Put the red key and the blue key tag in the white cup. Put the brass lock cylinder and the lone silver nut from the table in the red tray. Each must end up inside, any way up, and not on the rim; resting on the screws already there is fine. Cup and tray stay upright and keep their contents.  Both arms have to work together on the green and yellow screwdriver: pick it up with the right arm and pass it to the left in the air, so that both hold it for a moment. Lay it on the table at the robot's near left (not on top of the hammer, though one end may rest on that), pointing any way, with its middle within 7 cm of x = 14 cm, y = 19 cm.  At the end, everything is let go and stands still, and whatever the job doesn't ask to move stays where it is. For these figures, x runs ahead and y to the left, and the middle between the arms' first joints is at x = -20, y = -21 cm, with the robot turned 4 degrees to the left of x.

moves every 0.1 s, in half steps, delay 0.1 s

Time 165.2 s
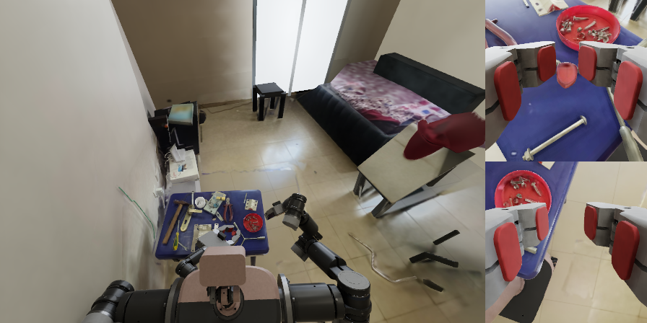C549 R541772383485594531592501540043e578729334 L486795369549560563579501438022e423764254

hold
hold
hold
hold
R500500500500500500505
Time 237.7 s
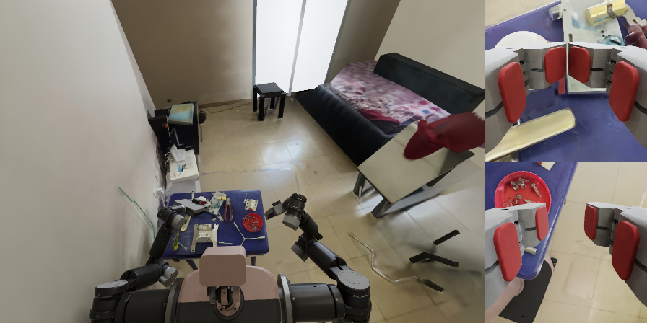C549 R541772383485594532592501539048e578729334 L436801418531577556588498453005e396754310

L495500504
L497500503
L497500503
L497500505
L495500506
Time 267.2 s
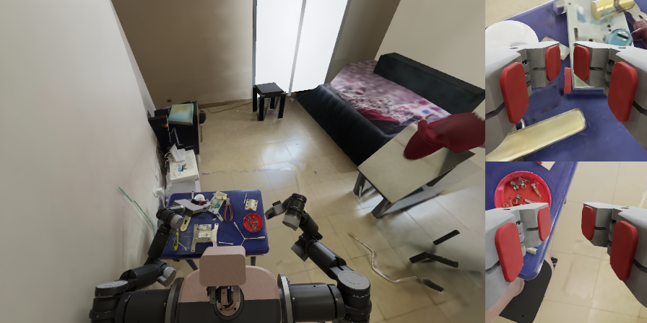C549 R541772383485594532592501539049e578729334 L435803419533576556587498451021e394754309

hold
hold
hold
hold
hold
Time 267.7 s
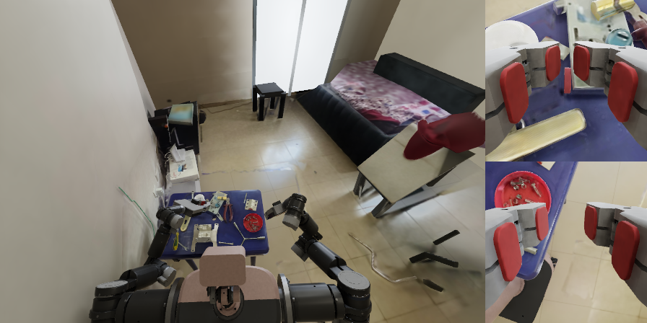C549 R541772383485594532592501539047e578729334 L435803419533576556587498451021e394754309

hold
hold
hold
hold
hold
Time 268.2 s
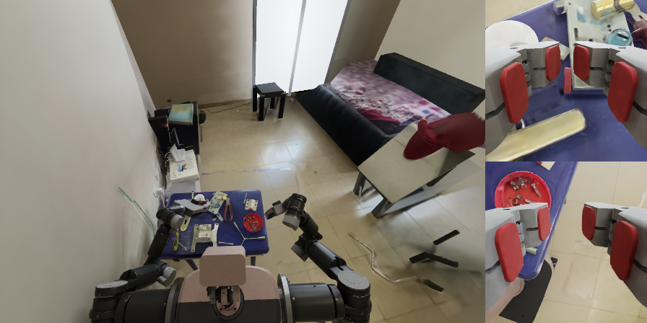C549 R541772383485594532592501539047e578729334 L435803419533576556587498451021e394754309

hold
hold
hold
hold
hold
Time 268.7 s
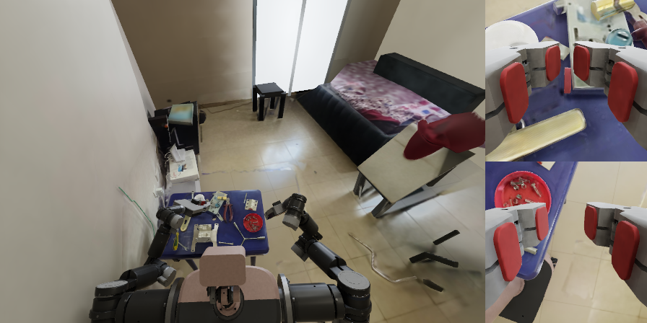C549 R541772383485594532592501539046e578729334 L435803419533576556587498451021e394754309

hold
R500500500500500500505
hold
hold
R500500500500500500505
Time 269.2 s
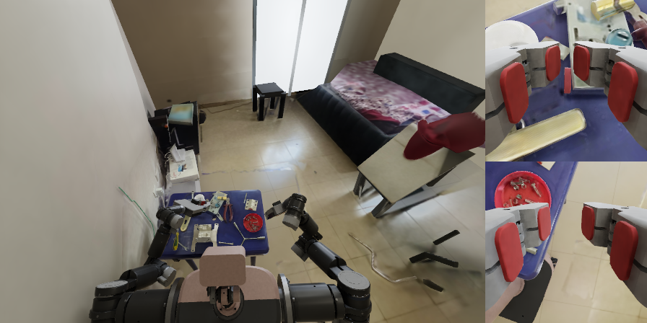C549 R541772383485594532592501539048e578729334 L435803419533576556587498451021e394754309

hold
hold
hold
hold
hold
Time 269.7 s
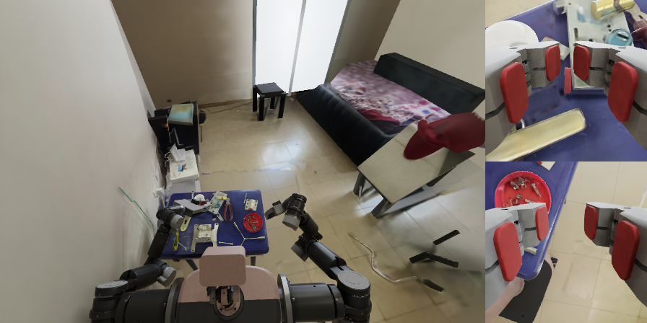C549 R541772383485594532592501539046e578729334 L435803419533576556587498451021e394754309

hold
R500500500500500500505
hold
hold
hold
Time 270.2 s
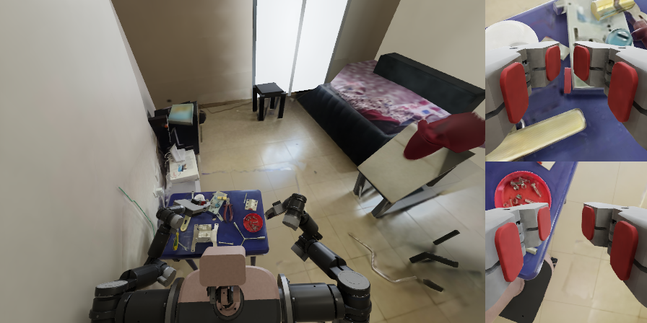C549 R541772383485594532592501539044e578729334 L435803419533576556587498451021e394754309

hold
hold
hold
hold
hold
